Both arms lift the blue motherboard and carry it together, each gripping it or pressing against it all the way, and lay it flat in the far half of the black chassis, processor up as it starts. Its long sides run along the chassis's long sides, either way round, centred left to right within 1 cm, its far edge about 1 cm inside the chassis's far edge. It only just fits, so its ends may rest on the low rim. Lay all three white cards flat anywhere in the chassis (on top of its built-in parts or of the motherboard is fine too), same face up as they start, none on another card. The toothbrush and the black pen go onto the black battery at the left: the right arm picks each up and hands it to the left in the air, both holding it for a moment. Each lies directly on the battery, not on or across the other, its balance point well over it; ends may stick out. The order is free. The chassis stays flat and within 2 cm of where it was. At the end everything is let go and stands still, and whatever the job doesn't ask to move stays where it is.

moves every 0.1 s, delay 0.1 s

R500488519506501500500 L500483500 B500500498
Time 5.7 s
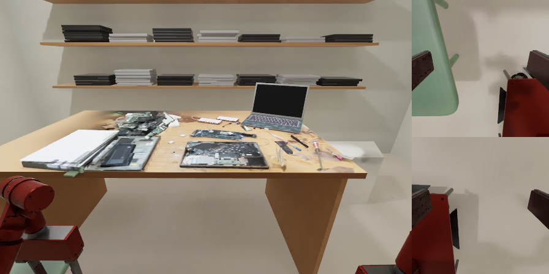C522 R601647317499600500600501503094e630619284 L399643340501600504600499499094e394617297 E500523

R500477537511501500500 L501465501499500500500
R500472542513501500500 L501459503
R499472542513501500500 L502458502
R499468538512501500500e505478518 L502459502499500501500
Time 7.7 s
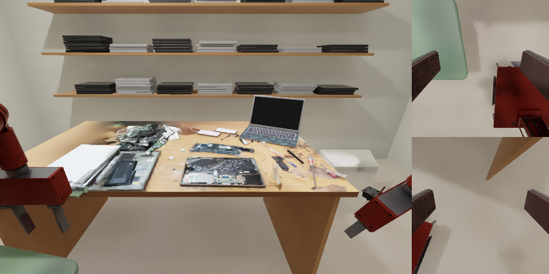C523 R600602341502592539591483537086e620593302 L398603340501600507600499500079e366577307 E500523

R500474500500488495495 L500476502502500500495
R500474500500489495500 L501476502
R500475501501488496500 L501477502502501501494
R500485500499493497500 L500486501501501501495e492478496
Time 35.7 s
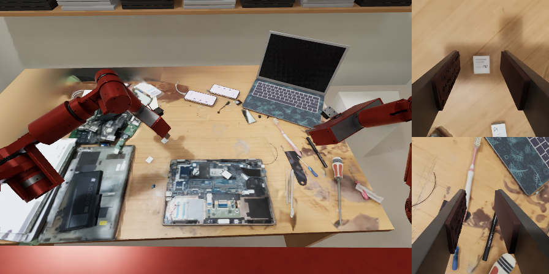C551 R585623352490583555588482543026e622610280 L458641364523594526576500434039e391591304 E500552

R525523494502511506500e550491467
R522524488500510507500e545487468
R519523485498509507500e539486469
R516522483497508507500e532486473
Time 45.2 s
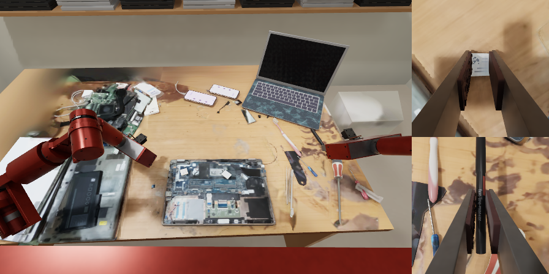C551 R600637346488582557598500520009e653601259 L446646342518594529584501445016e381605292 E500552

L539470489500516500490e532491516
L525483493501510499490e523498507
L507495499
hold
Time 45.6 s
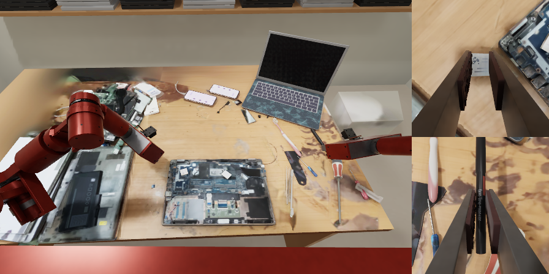C551 R600637346488582557598500520009e653601259 L457636339523594526575500434016e389602297 E500552

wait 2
L509502498499503500490e507500501
L532506494499512501490e522500504
L558509487499521500490e539499505
L572508480499526499490e549498503
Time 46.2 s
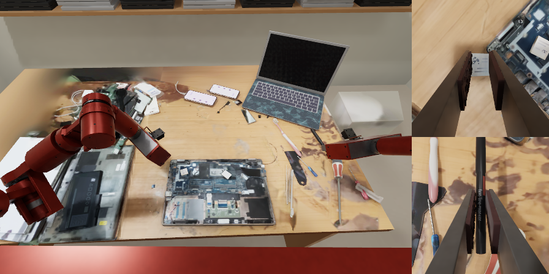C551 R600637346488582557598500520009e653601259 L466639337525594523567500426015e396602297 E500552

L573506477500527500490e551495501
L563502478501524500490e544493500
L540500485501515499490e528495499
L515499495500505499490e510498499
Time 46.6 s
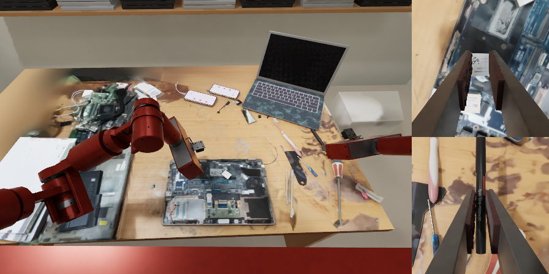C551 R600637346488582557598500520009e653601259 L494641328532594512536500407015e414601298 E500552

L503499499
hold
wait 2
L500506500
L501512500
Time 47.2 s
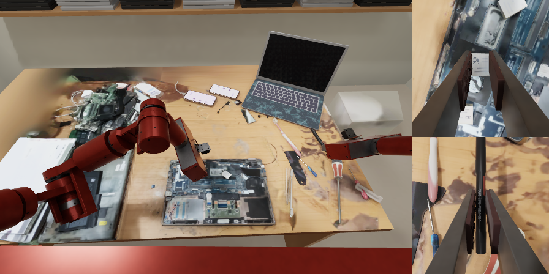C551 R600637346488582557598500520009e653601259 L496641328532594511533500406016e416601298 E500552

L501508500
L500505500e506508492
L500506500e506510490
L500504499500500500516
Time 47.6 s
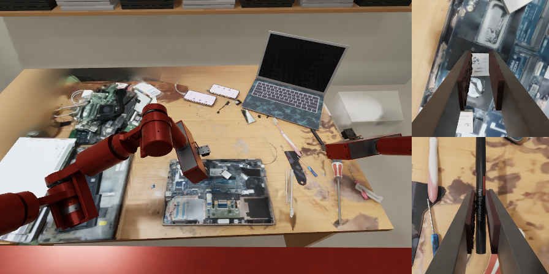C551 R600637346488582557598500520009e653601259 L496645328532594511533500406016e417603296 E500552

L500501500501500500516
L500500500501500500508
hold
hold
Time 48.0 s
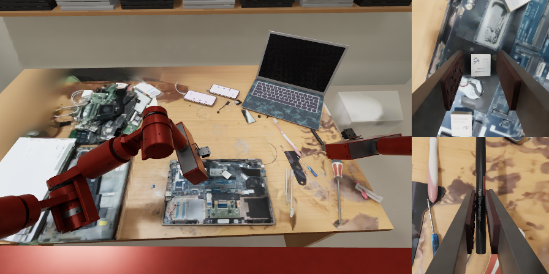C551 R600637346488582557598500520009e653601259 L496645328532594512533501406031e417604295 E500552

hold
L500489500
L500480500
L501474500500508500505
L500471500500516499505
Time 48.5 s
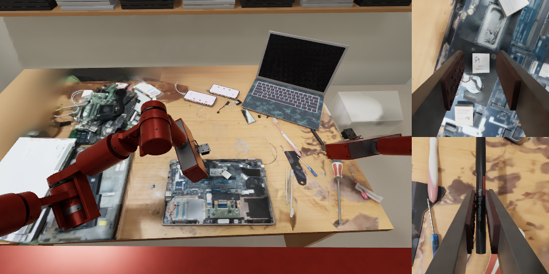C551 R600637346488582557598500520009e653601259 L496640327532594511530501405032e418602296 E500552

L500469500500518498500
L500470500500518498500
L501470500500517499500
L500470500500517499500
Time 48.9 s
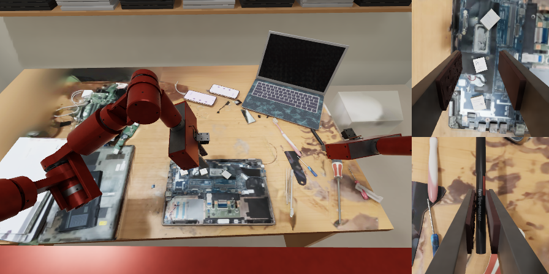C551 R600637346488582557598500520009e653601259 L496627327536593502504500400035e418592302 E500552

L500470499500518498500
L500470500500518498500e495466515
L500483500500509499500e495477510
L500495501
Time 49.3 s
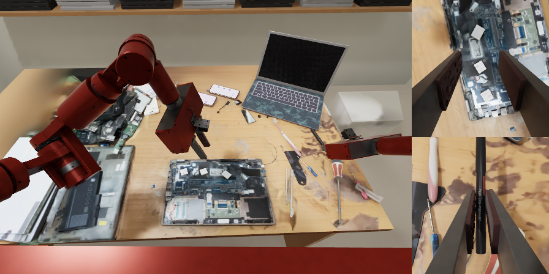C551 R600637346488582557598500520009e653601259 L497615327538592492479500402035e418581308 E500552

hold
hold
L499501501500501500500e500499500
L498504503500504501500e500498501
L496507505500507501500e500497501
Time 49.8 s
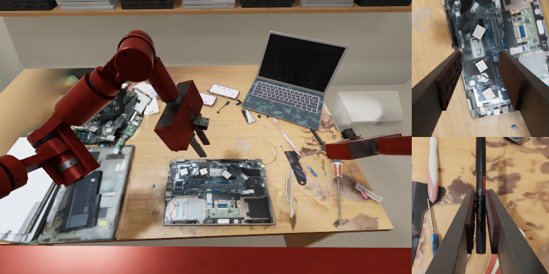C551 R600637346488582557598500520009e653601259 L496615327537592491477500403035e417580308 E500552

L494509506500510501500e499497501
L493512508500512501500e500496501
L492513509499513500500e499496501
L491513508499513499500e499495502
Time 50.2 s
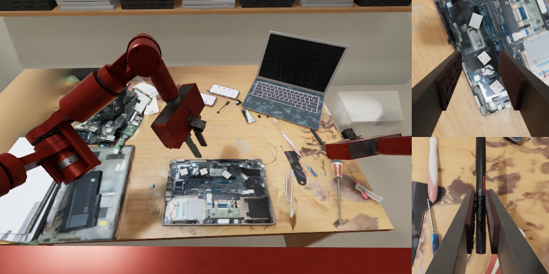C551 R600637346488582557598500520009e653601259 L493620330534593485461500408035e417578309 E500552

L491513508499513498500e499495502
L491513507499513498500e500495502
L492511506499511498500e500495501
L493508505499509498500e501495501
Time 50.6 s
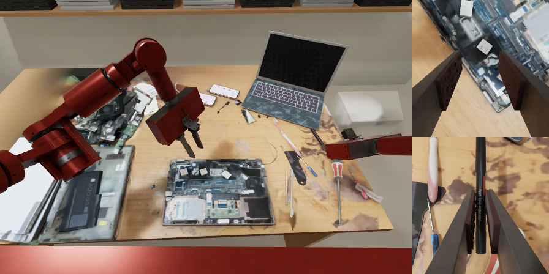C551 R600637346488582557598500520009e653601259 L490626333532592477443500418035e417577309 E500552

L494506504499507498500e501496501
L497503502499504499500e500498501
Le500499500
hold
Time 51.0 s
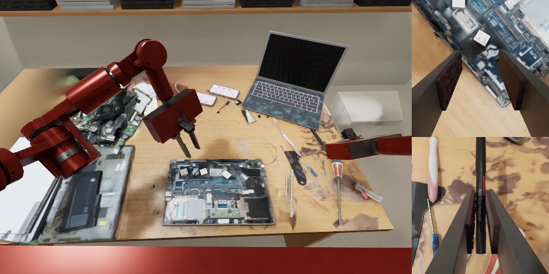C551 R600637346488582557598500520009e653601259 L487629335532591473436500423035e417575310 E500552

hold
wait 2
R493501501500499501491e497502503
R472505504499495502491e488507513
R444508506498491504491e476511527
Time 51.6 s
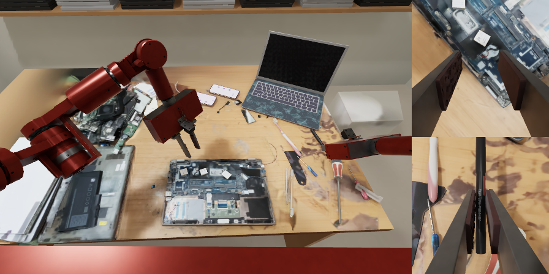C551 R597638345487582555598501521009e651602261 L487629335532591473436500423035e417575310 E500552

R420508505498488505491e463514537
R402506501498485505491e452513543
R390502495499482504492e443509547
R386497487500479501492e436503546
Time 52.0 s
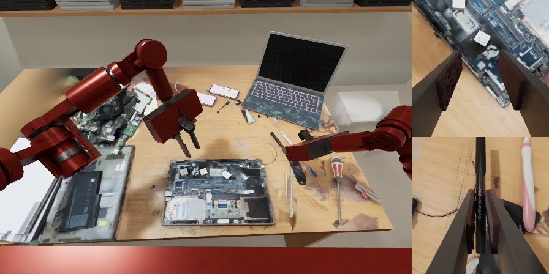C551 R561642346471582549591509540009e634607276 L487629335532591473436500423035e417575310 E500552

R388493478501479499492e431497542
R396490472503480498492e432492535
R410489469504481497492e438488527
R428490469504484497492e447487519
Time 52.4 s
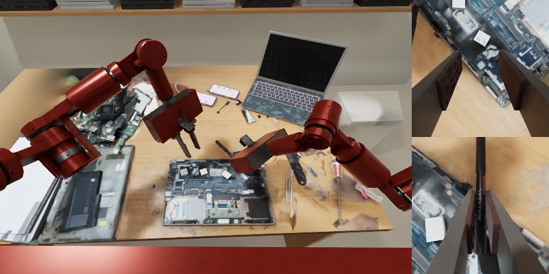C551 R515639337459582540575506566009e607606292 L487629335532591473436500423035e417575310 E500552

R448493475504488497492e460489512
R470496484503493498492e476493506
R489498494501497499492e491498502
R498499499
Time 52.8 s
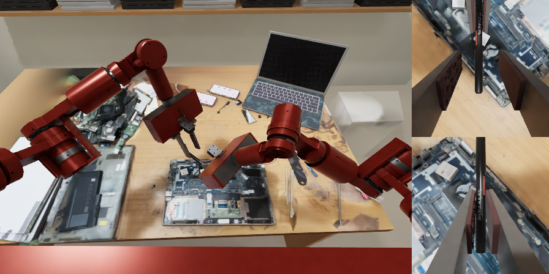C551 R496637328456582537564500577009e591602297 L487629335532591473436500423035e417575310 E500552

hold
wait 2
R500482500
R500464500500500501491
R500476501e490497501
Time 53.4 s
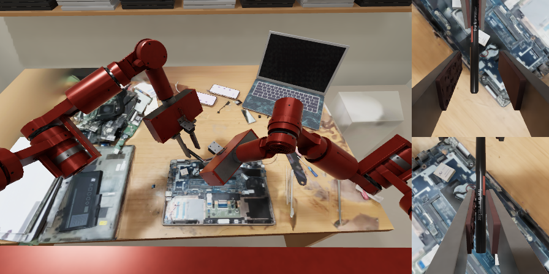C551 R497635328457583537565500576009e590600298 L487629335532591473436500423035e417575310 E500552

R500494500e493506496
hold
hold
L500500500500500500464
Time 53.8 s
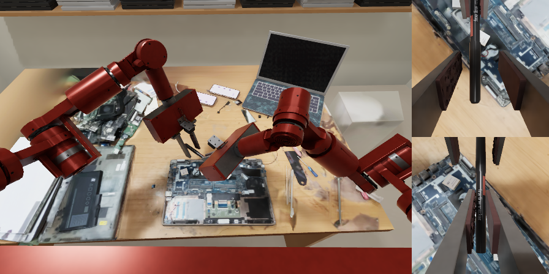C551 R497628328456582537564500577009e588600299 L487629335532591473436500423035e417575310 E500552

L500500500500500500464
L500500500500500500481
L500500500500500500492
L499500500500500500492
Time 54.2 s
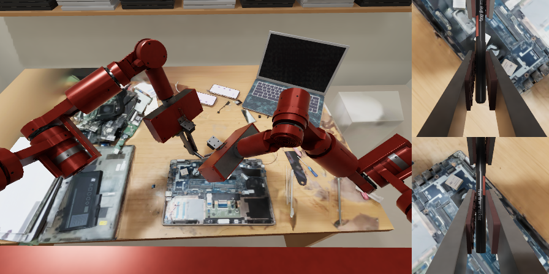C551 R496628328455582537564501577009e588600299 L487628335532591473436500423009e417575310 E500552

L500500500500500500492
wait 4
R500500500500500500527
R500500500500500500527
R500500500500500500516
hold
hold
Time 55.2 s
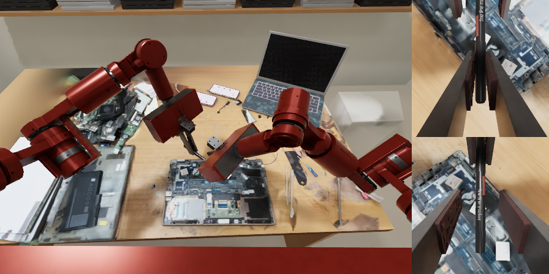C551 R496628328455582537564500577035e588599299 L487628335532591473436500423009e417574310 E500552

hold
R508482493 L488489510
R517464486 L477477520
R511477492e494497501 L485485513
R502495499e493505496 L497496503
hold
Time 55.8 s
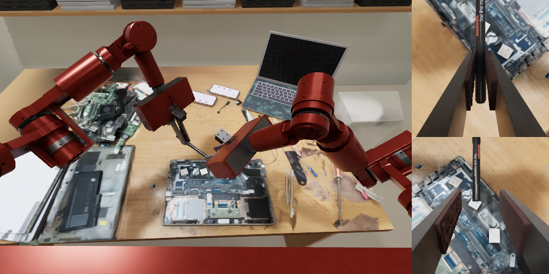C551 R501618325455581538564500577035e587597301 L481623340532591473436500423009e415570312 E500552

hold
hold
L494502500500501500492e494504500
L478508499501505499492e482510500
L457515497502510498492e465519499
